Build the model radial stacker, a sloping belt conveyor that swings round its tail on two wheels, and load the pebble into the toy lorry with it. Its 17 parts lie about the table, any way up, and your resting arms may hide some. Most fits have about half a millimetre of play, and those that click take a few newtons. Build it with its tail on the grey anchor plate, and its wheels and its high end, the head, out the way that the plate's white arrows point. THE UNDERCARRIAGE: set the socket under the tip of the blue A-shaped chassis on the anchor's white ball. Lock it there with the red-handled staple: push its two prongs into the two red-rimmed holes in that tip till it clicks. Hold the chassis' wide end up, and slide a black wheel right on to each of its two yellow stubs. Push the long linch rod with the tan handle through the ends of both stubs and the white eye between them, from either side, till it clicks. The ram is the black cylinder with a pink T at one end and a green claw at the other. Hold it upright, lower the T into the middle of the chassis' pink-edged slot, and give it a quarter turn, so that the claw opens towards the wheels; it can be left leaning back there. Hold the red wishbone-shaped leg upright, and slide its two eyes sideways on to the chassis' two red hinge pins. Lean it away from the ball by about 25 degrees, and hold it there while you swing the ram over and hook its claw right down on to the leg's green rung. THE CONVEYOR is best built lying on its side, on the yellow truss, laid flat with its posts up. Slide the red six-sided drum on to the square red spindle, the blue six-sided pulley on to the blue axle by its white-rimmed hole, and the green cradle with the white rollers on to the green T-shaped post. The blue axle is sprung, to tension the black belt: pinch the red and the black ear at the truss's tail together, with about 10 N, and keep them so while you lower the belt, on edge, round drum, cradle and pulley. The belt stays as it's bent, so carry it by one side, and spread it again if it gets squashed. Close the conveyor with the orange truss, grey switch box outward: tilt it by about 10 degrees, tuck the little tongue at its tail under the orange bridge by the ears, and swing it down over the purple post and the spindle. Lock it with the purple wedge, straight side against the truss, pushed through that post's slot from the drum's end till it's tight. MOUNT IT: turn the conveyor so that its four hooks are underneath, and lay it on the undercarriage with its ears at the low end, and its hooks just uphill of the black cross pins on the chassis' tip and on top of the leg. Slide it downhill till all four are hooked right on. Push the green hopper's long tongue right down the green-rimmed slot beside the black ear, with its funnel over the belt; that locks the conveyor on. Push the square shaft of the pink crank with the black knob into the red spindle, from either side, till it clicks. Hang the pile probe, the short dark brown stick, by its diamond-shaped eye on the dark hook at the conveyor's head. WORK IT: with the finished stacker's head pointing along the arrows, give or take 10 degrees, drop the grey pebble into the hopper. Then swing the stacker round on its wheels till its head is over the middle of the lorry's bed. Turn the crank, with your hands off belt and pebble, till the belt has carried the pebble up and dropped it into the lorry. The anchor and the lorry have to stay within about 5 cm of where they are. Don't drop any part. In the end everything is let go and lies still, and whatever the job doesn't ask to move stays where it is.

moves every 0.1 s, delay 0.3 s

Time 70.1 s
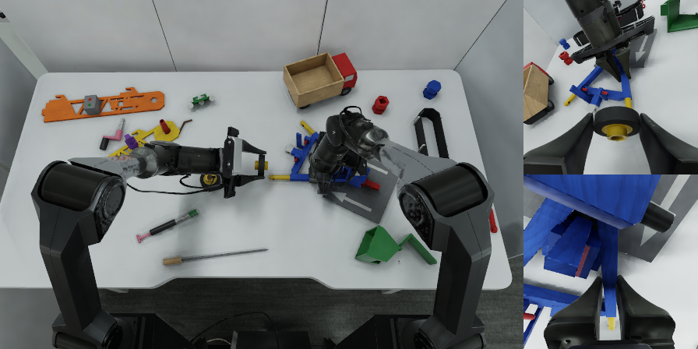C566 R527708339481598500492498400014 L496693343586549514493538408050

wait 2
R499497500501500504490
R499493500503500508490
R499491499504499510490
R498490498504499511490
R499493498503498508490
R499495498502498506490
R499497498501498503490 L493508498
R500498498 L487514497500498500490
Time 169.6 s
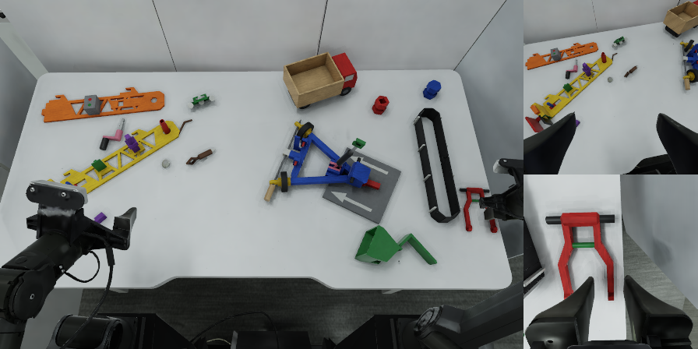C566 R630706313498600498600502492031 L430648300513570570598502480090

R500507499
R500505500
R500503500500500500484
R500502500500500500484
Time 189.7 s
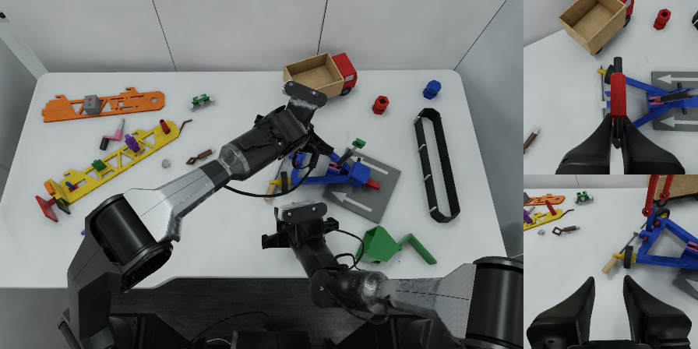C566 R509686313471558577596512527030 L514669345521586546589503454008

R501509513503510498500
R502507511502508499500
R502506509502507499500
R502505509501506500500
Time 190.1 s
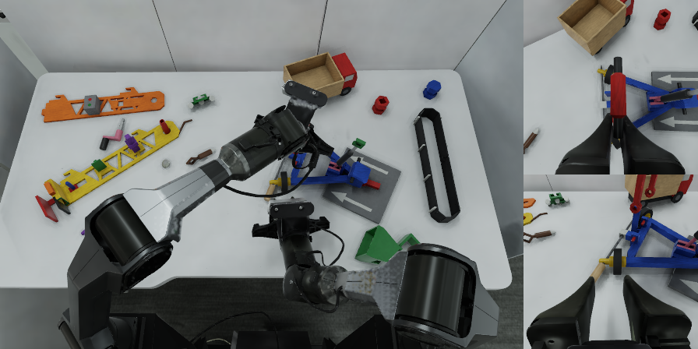C566 R509692319488554583599504512030 L514669345521586546589503454008

R502505509501506500500
R502504509501506500500
R502504508501505500500
R502502506501504500500
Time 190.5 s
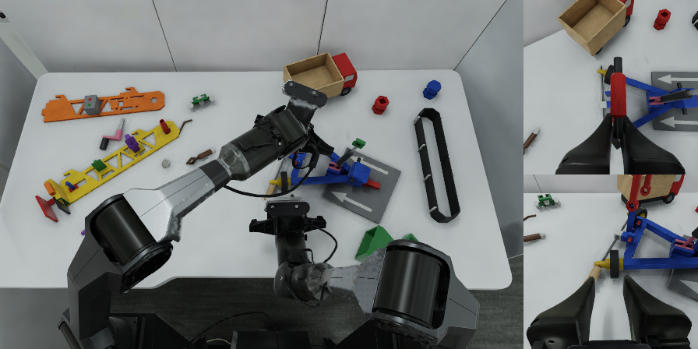C566 R509695321494553585600502506030 L514669345521586546589503454008

R501501504
R501500502
hold
hold
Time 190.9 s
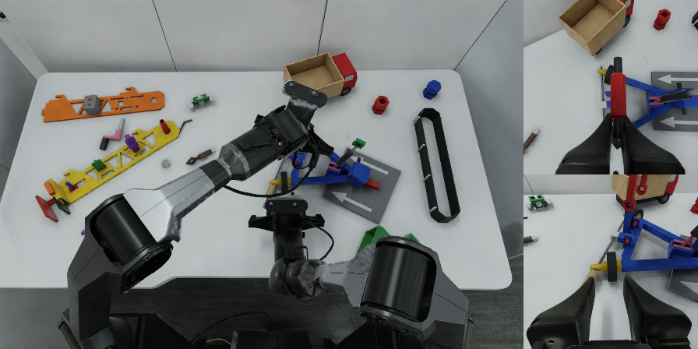C566 R509696323498552586600501502030 L514669345521586546589503454008

hold
R502505507500499501500
R502510512500496500500
R502510512500496500500
R500511510500496500500
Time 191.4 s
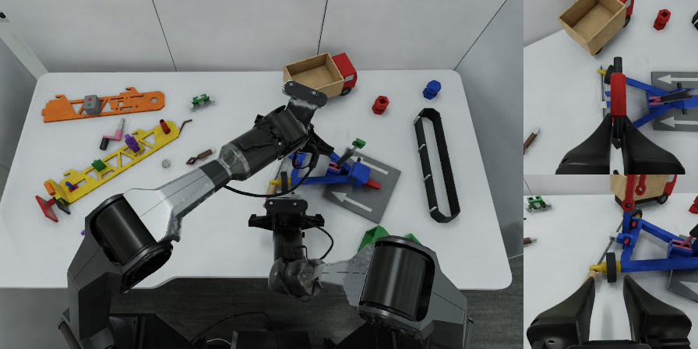C566 R510696324499551586600501501030 L514669345521586546589503454008

R499510508499496500500
R499510507499497500500
R498508505499497500500
R497507504
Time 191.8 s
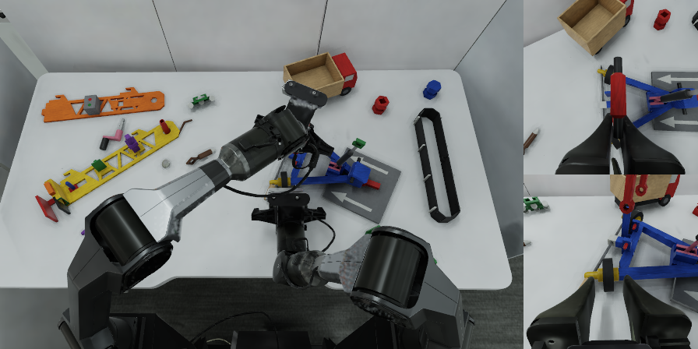C566 R511699328497550586600501502030 L514669345521586546589503454008

R496506505
R496505506
R495505505
R495504504
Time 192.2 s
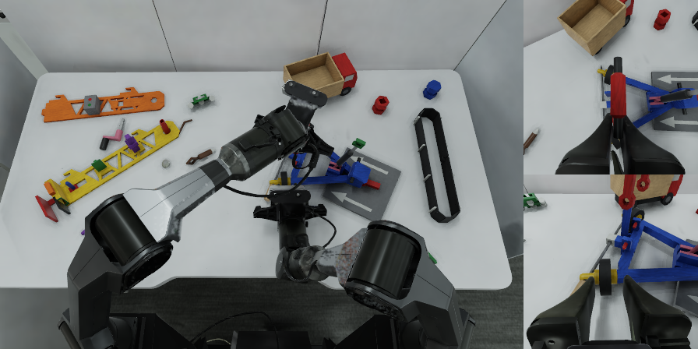C566 R512701330497550586600500504030 L514669345521586546589503454008

R495503502499498501492
R496502500498498501492
R496502499499498501495
R496502499
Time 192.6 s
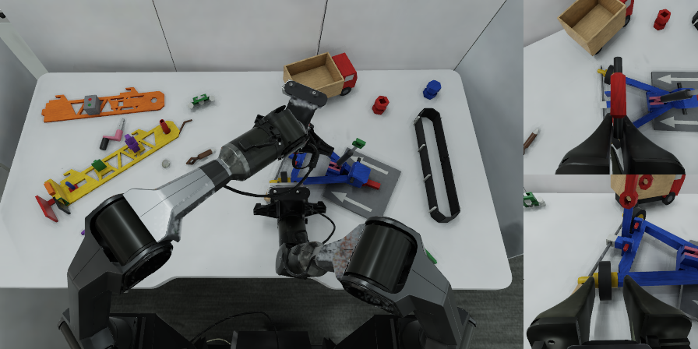C566 R512702332497550586600500504028 L514669345521586546589503454008

R497501499
R498501499
R498501499499499500478
R499501500499500500478
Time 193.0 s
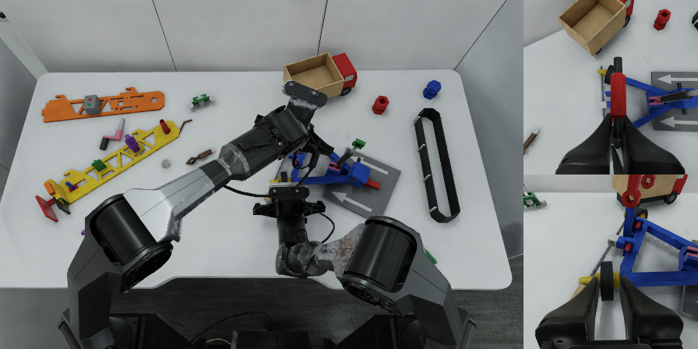C566 R511702332496550586600501504022 L514669345521586546589503454008

R501500500499500500487
R501500500500501500487
R501501500500501500487
hold
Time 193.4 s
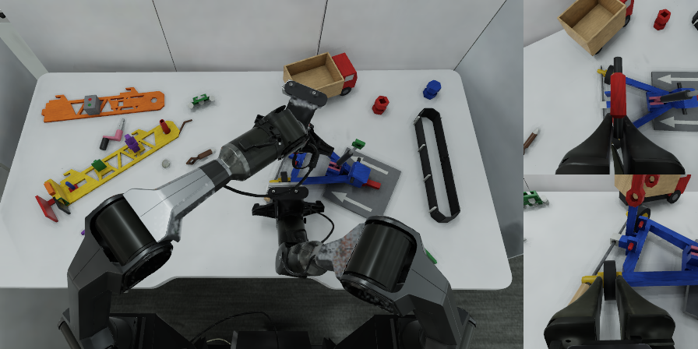C566 R510702332495551586600501505014 L514669345521586546589503454008

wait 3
R500500505499503500490
R499500510499506500490
R499499512500507500490
R500500510500507500490
R500500507500505500490
R500500505500503500490
R500500503 L490495491501501499494
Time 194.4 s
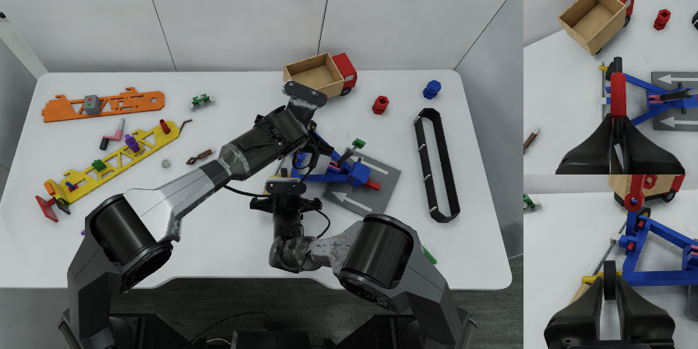C566 R510702335500552586600502499014 L514669345521586546589503454008

L480490481502502498494
L481489481502501498494
L495504495
L508521507500500501494
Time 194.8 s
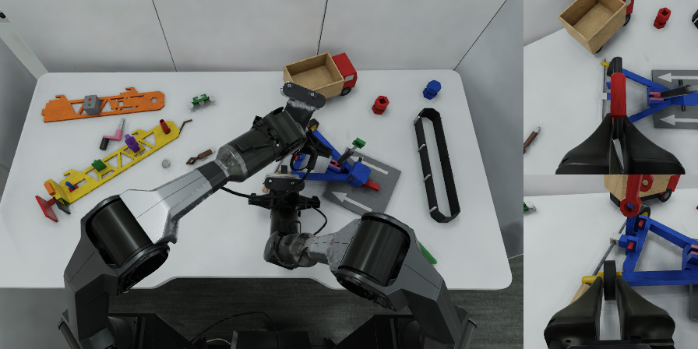C566 R510702336503552586600502496014 L512668344521586546589503454008

L513532511
L510528508
L510523508
L510518508
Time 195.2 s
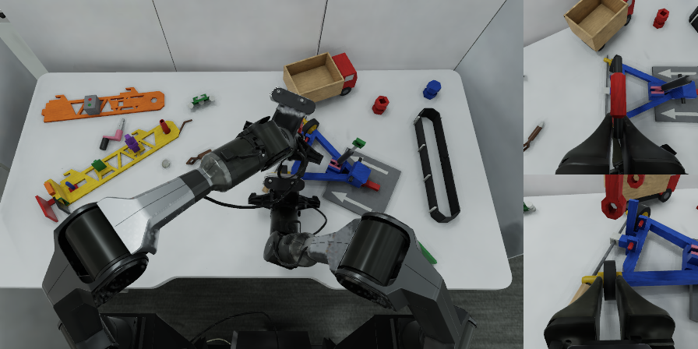C566 R510702337503552586600502495014 L510669342523585547589502454008

L510517509500500500494
L508517508
L506513506
L505511505
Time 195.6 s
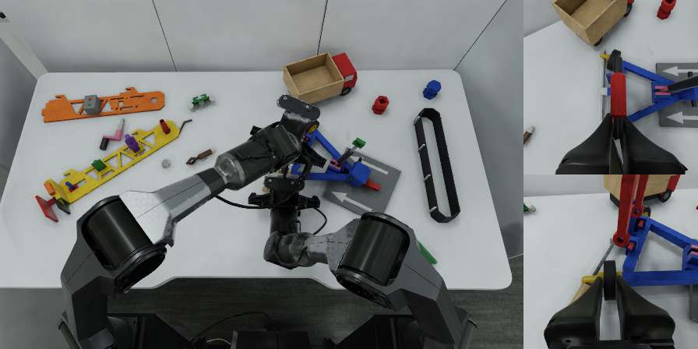C566 R510702337503552586600502495014 L512677344521586546588503453008

L503511504
L503511503
L502512503
L501515502
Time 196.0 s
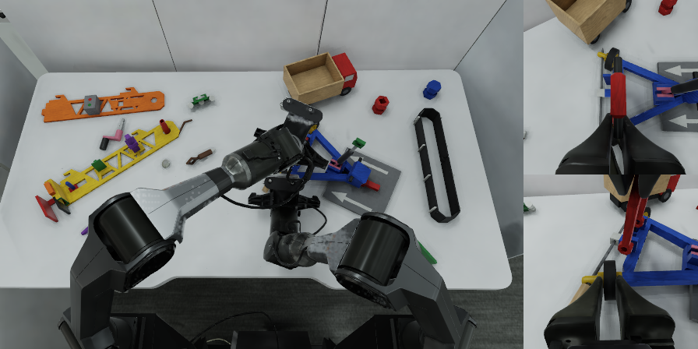C566 R510702337503552586600502495014 L514680345521586546588503453008

L499515501
L499512500
L499509500
L499508500
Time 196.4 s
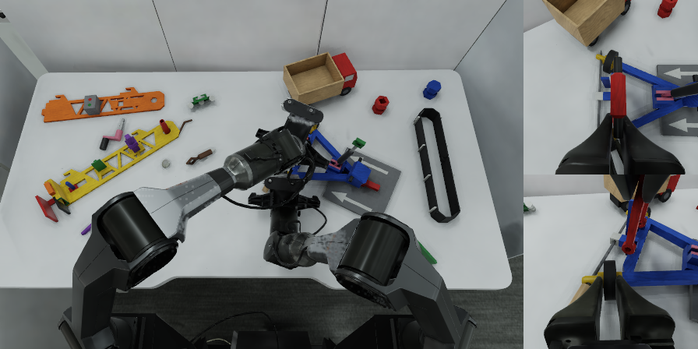C566 R510702337503552586600502495014 L515682345522585547588503453008

L499508500
L499508500
L499507500
L499504500
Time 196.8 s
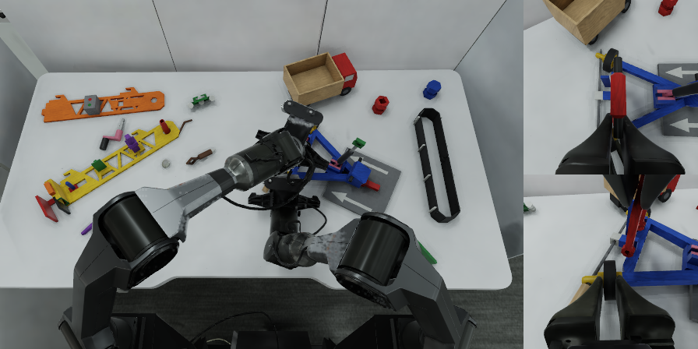C566 R510702337503552586600502495014 L514683345522586547588503453008

hold
hold
hold
L500499500501501501494
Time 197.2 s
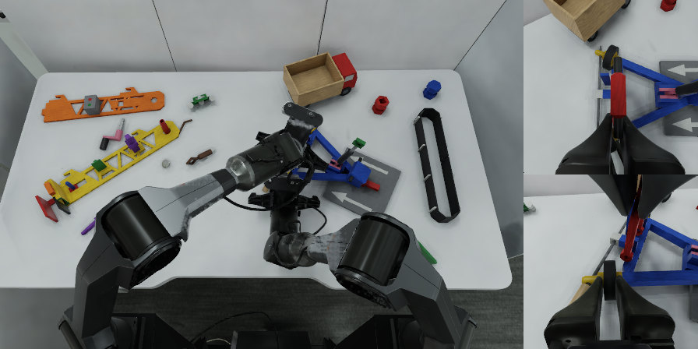C566 R510702337503552586600502495014 L514685345521586546588503453008

hold
L501499501
L502499502
L503499504
L504498506
L505497507
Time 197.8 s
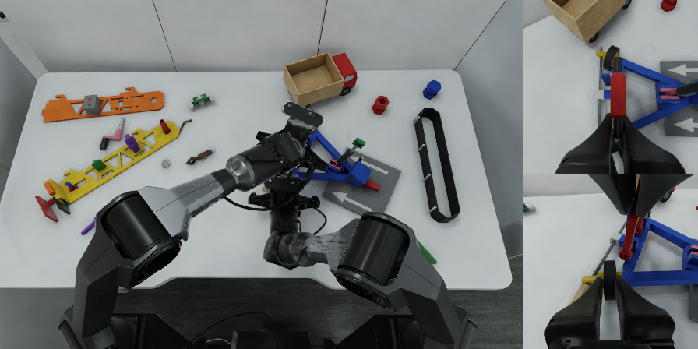C566 R510702337503552586600502495014 L514685346521586547588504453008

L504497506
L504497505
L504497504
L503497504
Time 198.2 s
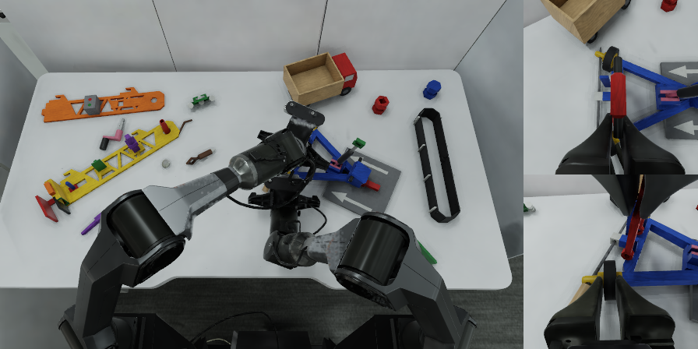C566 R510702337503552586600502495014 L515685346521586546588504453008

L503497504
L503497504
L503497503
L503498503
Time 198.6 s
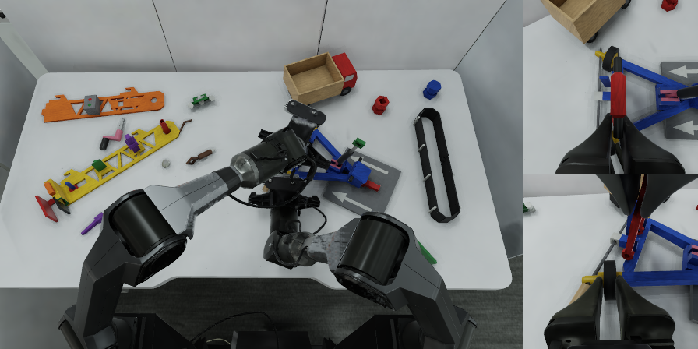C566 R510702337503552586600502495014 L515685346520587546588505453008

L502498503
L502498503
L502498502
L502498502
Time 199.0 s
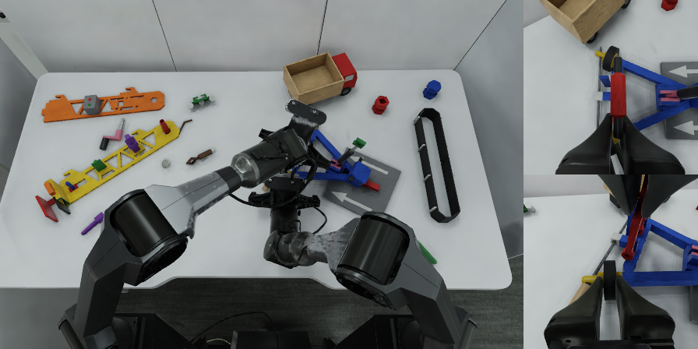C566 R510702337503551586600502495014 L515685347520587546588505453008

L502498502
L502498502
L502498502
L502498502
L502499502
L501498502
L501498501
L501499502
L501499502
L501499501
L500499499
L499499496
L498499494
L497499492
L497498493
L497498493
L497497494
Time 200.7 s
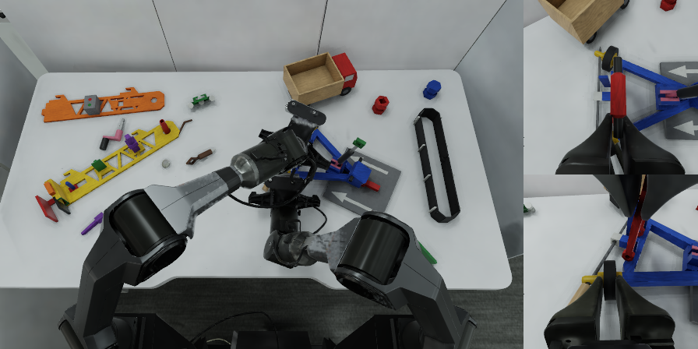C566 R510702337503551586600502495014 L515685347521586546588504452008

L497497494
L497497494
L497497494
L497497494
